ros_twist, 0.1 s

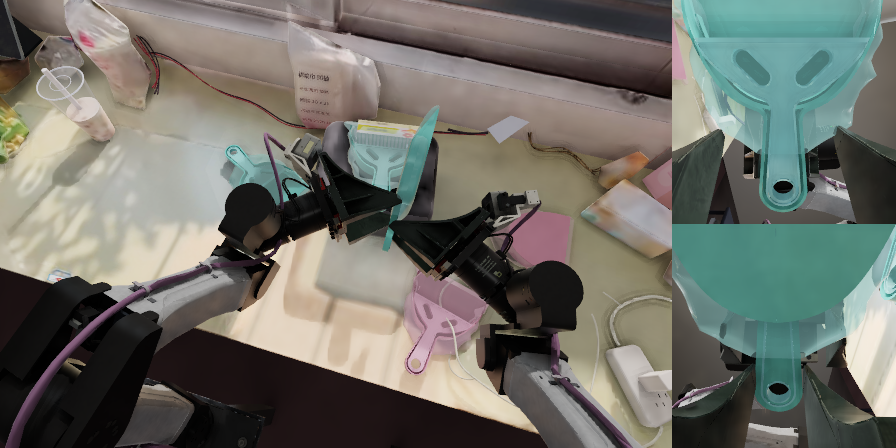R 333 -12 228, 49 87 7, 15 -1 -99, 35. L 360 13 230, 60 -79 10, -15 1 99, 82. Camera 101 14 702, 41 12 -90, 28 -96 0

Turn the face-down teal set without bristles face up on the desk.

right_twist: {linear: {x: 0.000, y: 0.000, z: 0.000}, angular: {x: 0.00, y: 0.00, z: 0.00}}
right_gripper: {position: 0.000}
left_twist: {linear: {x: 0.003, y: -0.014, z: -0.002}, angular: {x: 0.04, y: 0.00, z: 0.00}}
left_gripper: {position: 0.078}
